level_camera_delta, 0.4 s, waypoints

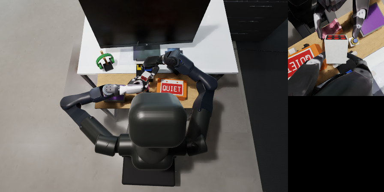R 6 898 440, -22 92 -34, -86 -1 51, 43, tips 16 88 173, 17 146 187, 0 92 117, -19 97 119, -36 103 117. L -21 887 402, 49 23 84, 86 0 -51, 63, tips -5 82 166, -4 159 177, 10 97 113, 24 100 112, 41 104 109. Camera 1138, -1 95 31, 100 1 0

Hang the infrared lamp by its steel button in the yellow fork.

R500500500500500500457t500500500i500500500 L510502511500502500506t500500500i500500500
